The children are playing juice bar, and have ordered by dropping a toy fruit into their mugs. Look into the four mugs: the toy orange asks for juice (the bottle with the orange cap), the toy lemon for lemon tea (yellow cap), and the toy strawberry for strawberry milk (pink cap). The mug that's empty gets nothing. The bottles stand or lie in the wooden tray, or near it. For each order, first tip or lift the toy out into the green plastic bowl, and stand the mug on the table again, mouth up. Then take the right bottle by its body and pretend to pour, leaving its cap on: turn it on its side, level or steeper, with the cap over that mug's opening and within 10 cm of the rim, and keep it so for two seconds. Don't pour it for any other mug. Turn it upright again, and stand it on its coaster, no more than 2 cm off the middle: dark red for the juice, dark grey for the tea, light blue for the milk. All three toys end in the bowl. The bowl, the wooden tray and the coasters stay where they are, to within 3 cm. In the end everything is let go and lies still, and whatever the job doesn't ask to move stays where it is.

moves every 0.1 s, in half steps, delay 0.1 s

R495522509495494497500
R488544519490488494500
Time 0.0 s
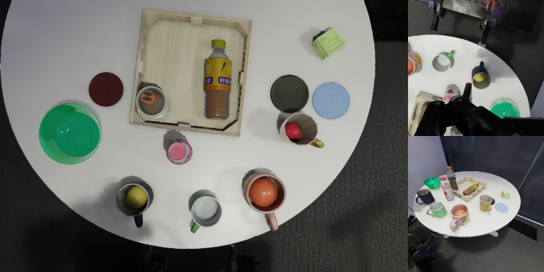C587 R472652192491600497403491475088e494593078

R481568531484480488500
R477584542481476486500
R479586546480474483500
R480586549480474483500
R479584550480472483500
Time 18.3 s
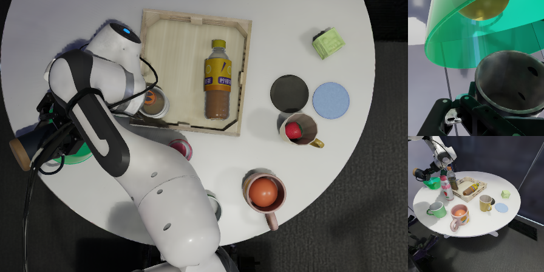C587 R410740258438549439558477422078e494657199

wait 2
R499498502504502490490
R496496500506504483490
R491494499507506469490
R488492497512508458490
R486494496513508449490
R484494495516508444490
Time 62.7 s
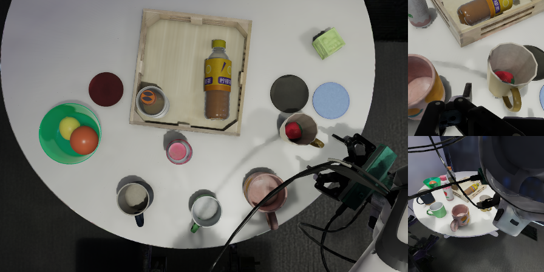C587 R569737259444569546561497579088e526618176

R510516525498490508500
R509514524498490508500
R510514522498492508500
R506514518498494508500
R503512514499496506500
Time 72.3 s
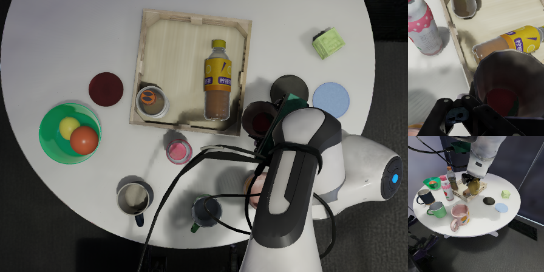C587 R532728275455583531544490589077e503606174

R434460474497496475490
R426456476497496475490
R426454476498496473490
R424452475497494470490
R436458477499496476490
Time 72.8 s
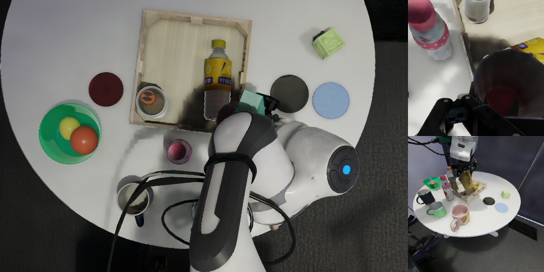C587 R519723274466591526538488592077e495599167

R431456479500496477490
R431456479500496474490
R424452479500494469490
R436458482501494475490
R428454484503494476490
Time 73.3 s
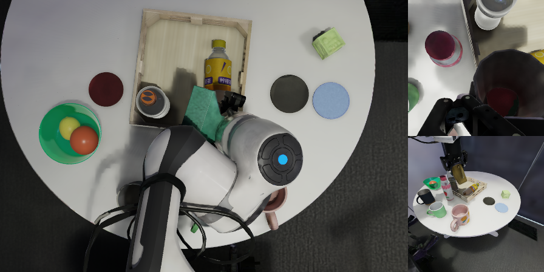C587 R506717272479596521531486594077e489594161

R428454484503494476490
R422450485502492473490
R435458488504494479490
R426458490504492479490
R424460491505492477490
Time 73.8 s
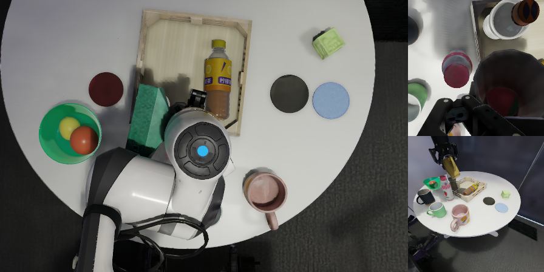C587 R494712271492598517525485596077e485592156

R415458490502490473490
R426464490503492480490
R419470490501490479490
R420476493500488477490
R412478495500488474490
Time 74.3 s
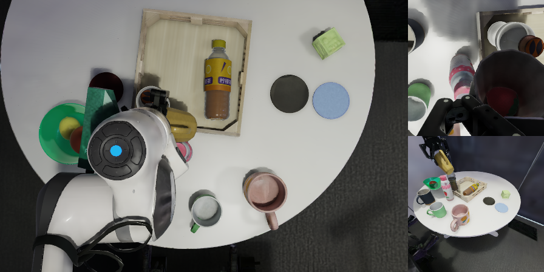C587 R480708270507598516517483597077e480591152

R424482498501490479490
R419496502501490479490
R419512506500488477490
R412524509499488471490
R427522512499490478490
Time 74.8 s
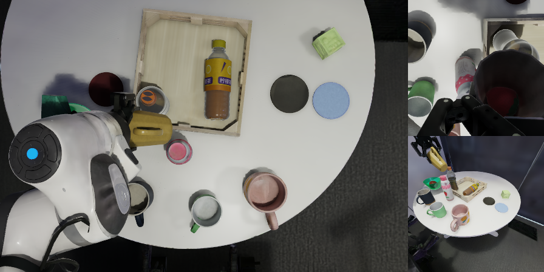C587 R468706268518597515510483598077e476591151

R428538514500490481490
R435552514500490481490
R436564512501490479490
R446554511501492484490
R442560511501490484490
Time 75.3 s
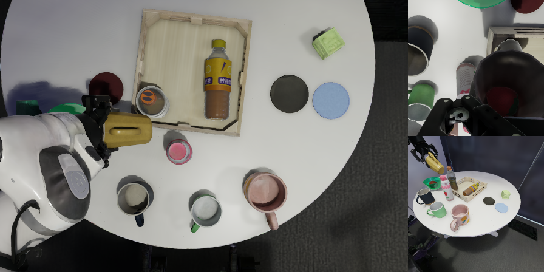C587 R457716268530594514503484599077e467596157

R441564513501490484490
R439572512501490484490
R449556511501492487490
R446560511499490483490
R448560513498488480490
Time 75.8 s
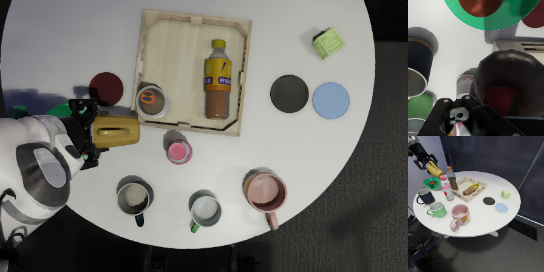C587 R450728268538592513499486599077e458604162

R452550513500488481490
R457542513499486476490
R464532513497484470490
R468516513498482466490
R469506516498482466490
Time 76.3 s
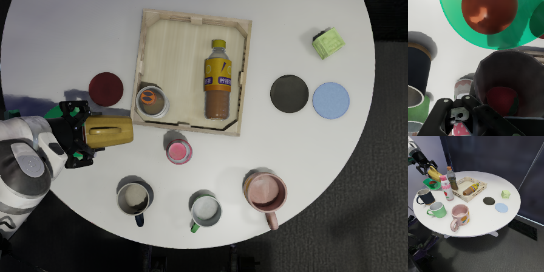C587 R445737268550586513492490599077e449613166

R471496517497482463490
R475492518497482463490
R477488519497480463490
R477490519495480462490
R475490518494478461490
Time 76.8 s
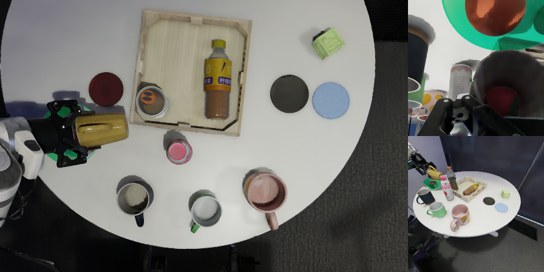C587 R443736269566574514483496598077e442621167

R475490518494478461490
R472492518492476460490
R472492518492476460490
R472492518490476459490
R472492518489476460490
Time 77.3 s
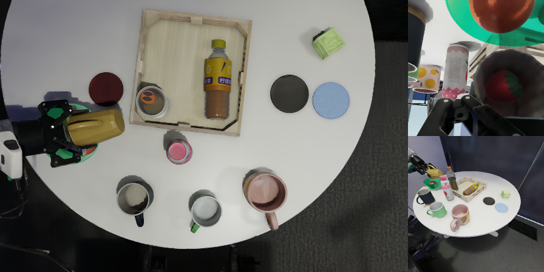C587 R442735270579558518475503597077e435630167

R472492518489476460490
R472492518489478460490
R473492517491478461490
R472494515490478463490
R474494515489480468490
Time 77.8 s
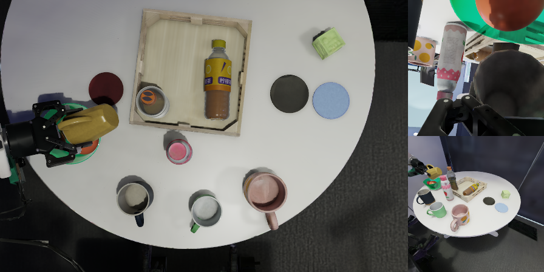C587 R440734271588541523469513594077e430640166

R476494513492482471490
R478494512493486477490
R481494512493488481490
R482494510492490486490
R485494509492490490490
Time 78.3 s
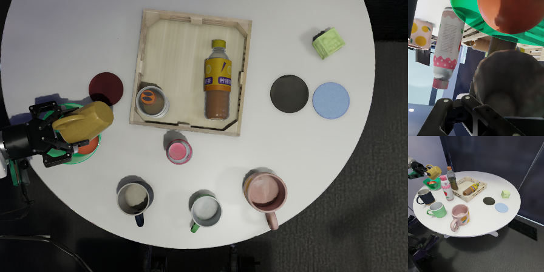C587 R438734272592530527467519592077e427647166

R486494508494490491490
R487492506494492494490
R488494504496492495490
R490498501498494496490
R496500500
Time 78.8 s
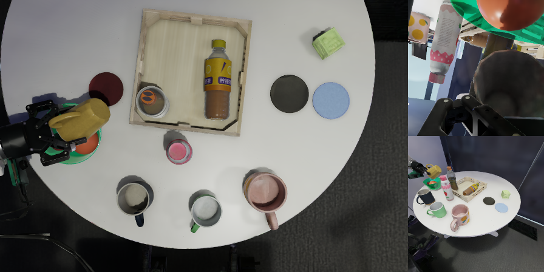C587 R436733273591528529464522591077e426649166

hold
R504502500
R504502500
hold
hold
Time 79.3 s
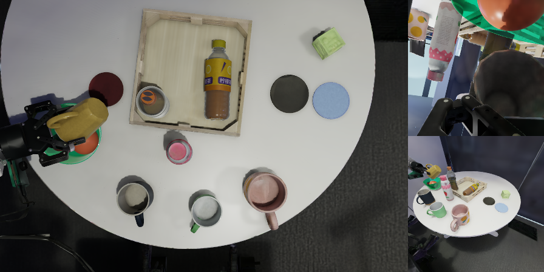C587 R436733273592527530463523590077e426649165

hold
hold
hold
hold
hold
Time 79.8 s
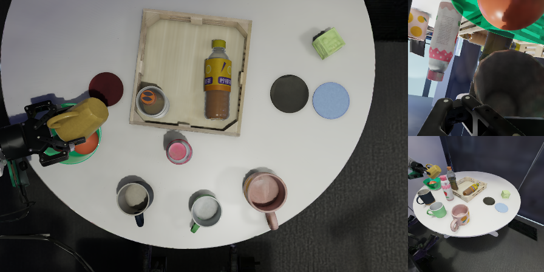C587 R436733273592527530463523590077e426649165

hold
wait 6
R503502499496504510490
R506504501495504520490
R513508501491506534490
R518510497487510544490
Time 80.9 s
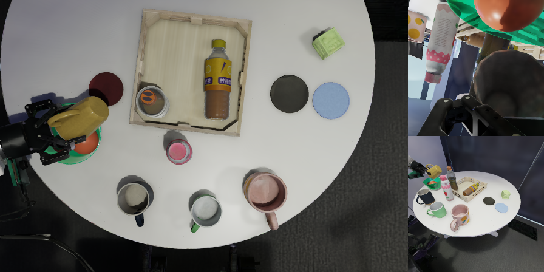C587 R436734274590530531462522590077e427647166

R521510492484512553490
R519510488482512557490
R517512484481512558490
R514514481479510557490
R513514480479510557490
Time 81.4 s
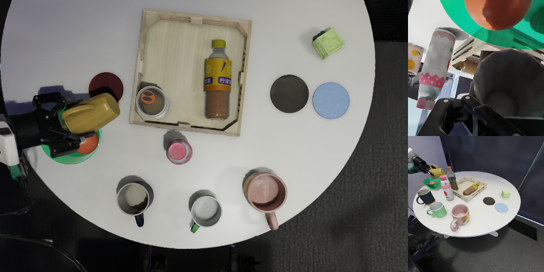C587 R440736276579557524461516591077e435634169

R510512480479510557490
R512494481481508558490
R513474482481508558490
R526428481482508552490
R537388478483506546490
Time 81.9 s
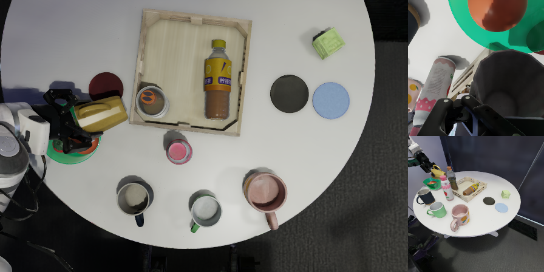C587 R443737276556582513461513591077e448620171

R547360477487504541490
R551350475489504538490
R561354469489504538490
R571362464487504537490
R580404465486504538490
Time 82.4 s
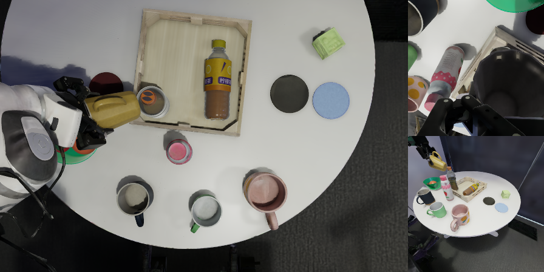C587 R453712275537593507462509592077e463603165

R585442465485504540490
R584474470485506540490
R582502473486506538490
R578518480488504539490
R575526485489504540490
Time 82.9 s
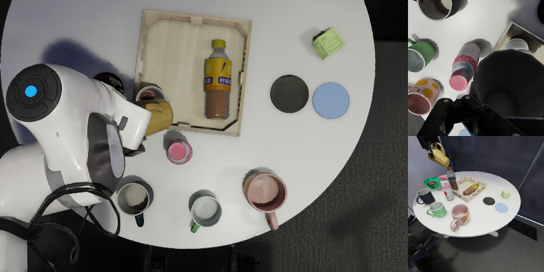C587 R471703270516599498463508593077e477595159

R548520494495502532490
R549520500496504530490
R550520503497504531490
R560524502494504536490
R551520505497504528490
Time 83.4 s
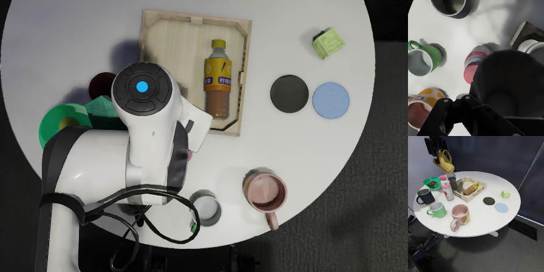C587 R484707266497600492464507593077e483594160

R557526507496504530490
R557534507493504531490
R561540507492504535490
R551534513492504528490
R555538517493504531490
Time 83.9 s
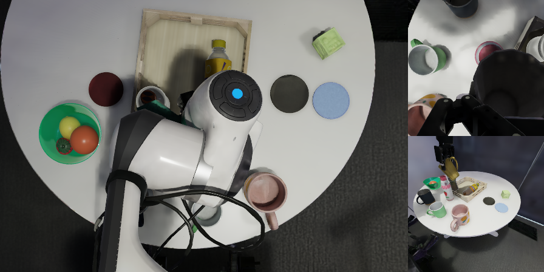C587 R497713263481598489466504594077e489596163

R553540521493504531490
R559546522492504535490
R550540526494504529490
R555544525494504529490
R557546526493504531490
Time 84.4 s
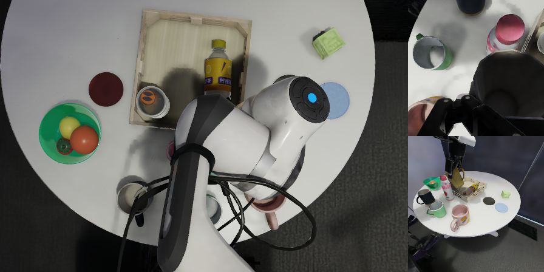C587 R509720260466593486468503595077e496601170

R561548526492504535490
R552540527496504530490
R558544528496504530490
R559548527495504532490
R564550525495504535490
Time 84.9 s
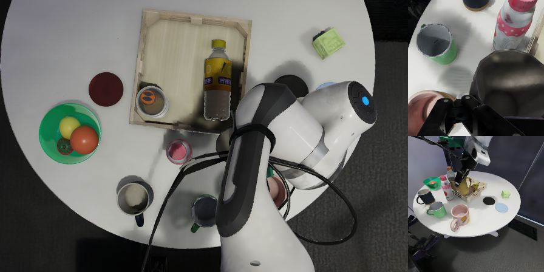C587 R519727259453587483470503595077e504609177

R553542528496502530490
R559546527497504531490
R560548525496504533490
R552544527497504531490
R553550525497502528490
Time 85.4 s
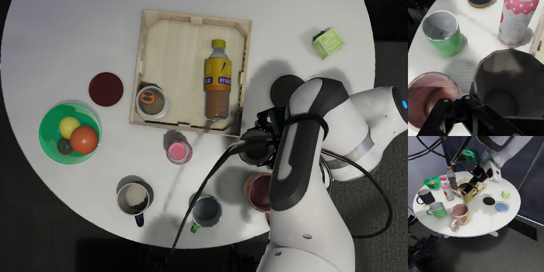C587 R530735258440578481472503596077e515621184

R548554525497502528490
R531556526498502522490
R518558528500500519490
R505542526502500513490
R496536526503500511490
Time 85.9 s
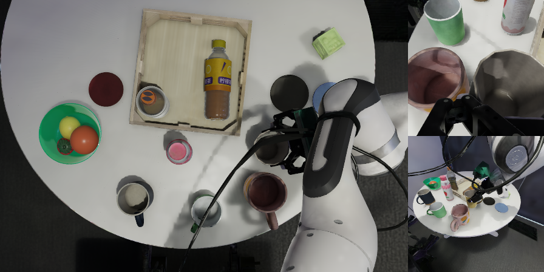C587 R539745258432570480474503597077e526637187

R493528524504500509490
R495520520504500509490
R496520518504500509490
R497520517504502509490
R497522517504502509490
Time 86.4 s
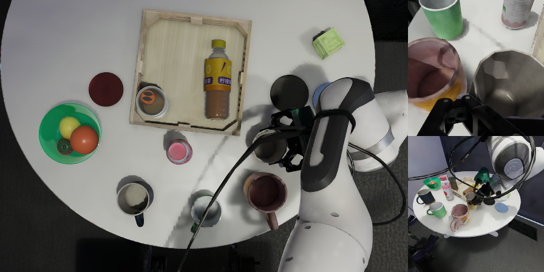C587 R539750259431570479473503596077e527643188

R497520517504502509490
R498520518504502509490
R497522520504502509490
R497520520505502508490
R498516518505502508490
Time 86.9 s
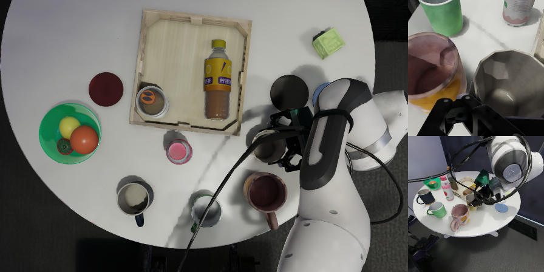C587 R539753258431569478473503596077e528645189

R498512518505502508490
R498510518503504507490
R497510517503504507490
R497510517503504507490
R497510517503504507490
R498510515503502507490
R500510512
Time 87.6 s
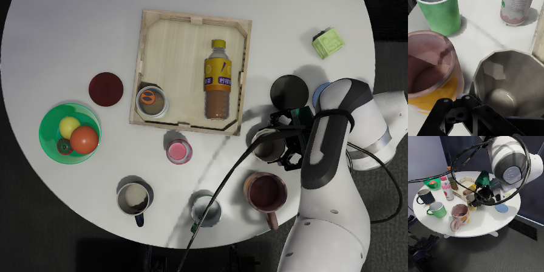C587 R539753259430568480474501596077e528646189

R499510509
R499510506
R498510503
R498510503
R499510502
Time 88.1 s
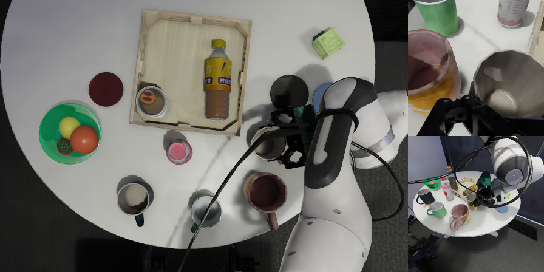C587 R539753260428567480474500596077e529649189

R499510502
R499510502
R499510502
R499510502499502497514
R499510502499502497512
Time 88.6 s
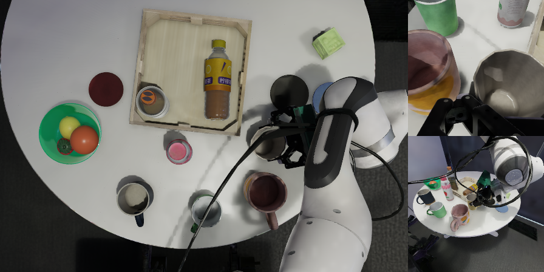C587 R539753261428567480473500596077e529649189

R499510502499502497512
R500508500499500497507
hold
R503494499
R503492499
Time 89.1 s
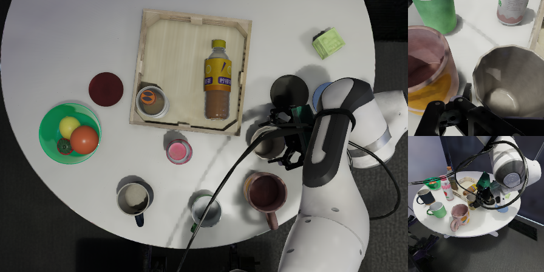C587 R538755261428567480474500596088e529651189

R504492498
R502494497
R501494494
R501494494
R515480498
R532466501
R548448506
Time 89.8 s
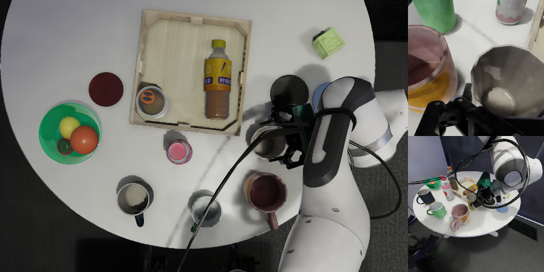C587 R539755262429567481474500596088e530651189

R556432508
R545420518504490498500
R532416529508482491500
R496436537513470487500
R467454543516460482500
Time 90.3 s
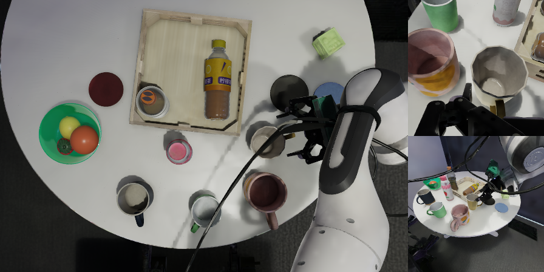C587 R548741266432571481471497596088e531650188

R445474544519454481500
R439488542521450480500
R443498543523450481500
R451504538523450481500
R456508534522450483500
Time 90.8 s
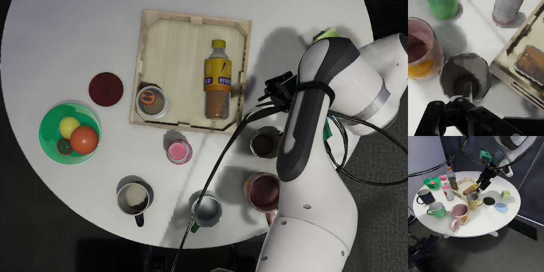C587 R538736276448581475447492584088e523647192

R457512532522450483500
R455516531522450483500
R455518531522450483500
R454518528519448484500
R455518527519448484500
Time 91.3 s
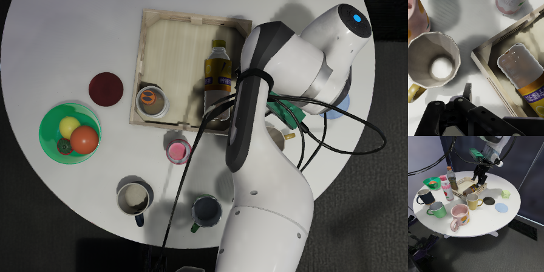C587 R528738286466590475424489564088e512645195

R457518528518448485500
R459520529517448484500
R460520527517448484500
R463520526517450484500
R476514513511462490500
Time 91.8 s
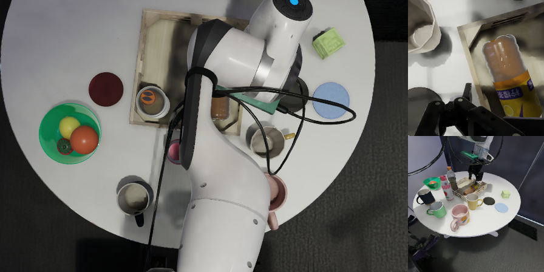C587 R519742294483596479408492538088e503644196

R480512509508464491500
R486508508507468493500
R491508506507472493500
R490508505506474494500
R490508501504476493500
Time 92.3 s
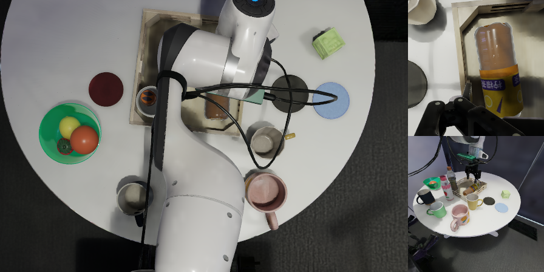C587 R513744299492598483402496520088e498644197

R491508499503476495500
R495506497502480497500
R497506498502482497500
R497506498503482495500
R498508496502484497500
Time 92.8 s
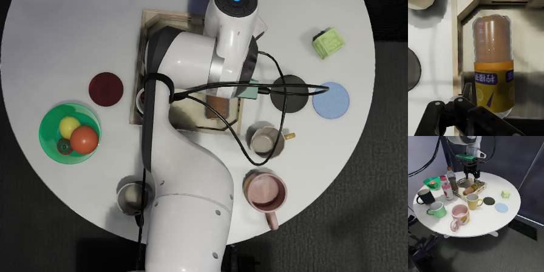C587 R511744301497599486401498510088e495644197

R497508493500486496500
R498506492499486497500
R502504492499488497500
R505504491499490497500
R506504490498492499500
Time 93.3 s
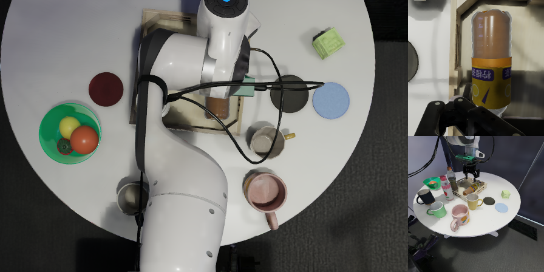C587 R509745302499599487400500506088e494644197

R507504488498492499500
R507504488498494499500
R507504488498494499500
R505504489
R502502492
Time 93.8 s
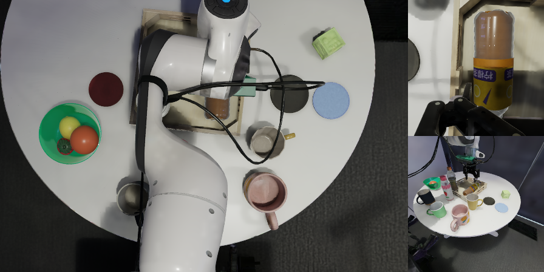C587 R510746302500599487400500504088e494644197

R499500494
hold
hold
hold
hold
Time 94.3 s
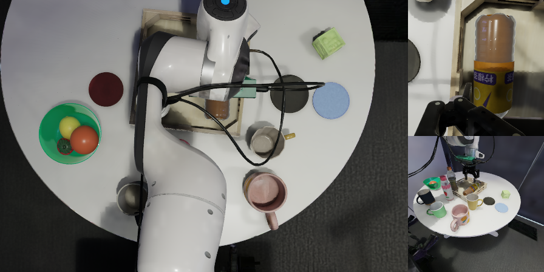C587 R510745301500599487400500502088e494643197

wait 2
R505522503
R507542504
R508564502
R510584504
R508590502
R506590501
